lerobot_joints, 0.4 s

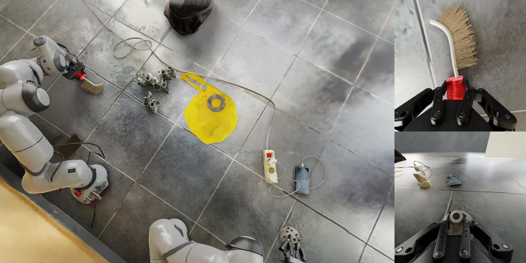R joints -49 44 -32 -109 91 105 -145, 322 -828 51, 83 10 -54, 12 -99 0, 32. L joints 46 41 0 -99 0 140 145, 460 767 19, 0 0 -100, -99 15 0, 52. Camera 318 -238 1240, 18 13 -97, 54 -84 -1
{"right_j1.pos": -48.8, "right_j2.pos": 44.1, "right_j3.pos": -31.6, "right_j4.pos": -109.1, "right_j5.pos": 91.1, "right_j6.pos": 104.7, "right_j7.pos": -144.8, "right_grip.pos": 37, "left_j1.pos": 46.5, "left_j2.pos": 41.2, "left_j3.pos": 0.3, "left_j4.pos": -98.5, "left_j5.pos": -0.5, "left_j6.pos": 139.6, "left_j7.pos": 145.2, "left_grip.pos": 59}

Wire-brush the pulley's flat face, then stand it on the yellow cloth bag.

{"right_j1.pos": -45.2, "right_j2.pos": 30.5, "right_j3.pos": -35.1, "right_j4.pos": -114.4, "right_j5.pos": 79.4, "right_j6.pos": 100.9, "right_j7.pos": -138.5, "right_grip.pos": 0, "left_j1.pos": 43.6, "left_j2.pos": 32.9, "left_j3.pos": 1.3, "left_j4.pos": -98.6, "left_j5.pos": 0.9, "left_j6.pos": 125.2, "left_j7.pos": 138.3, "left_grip.pos": 14}
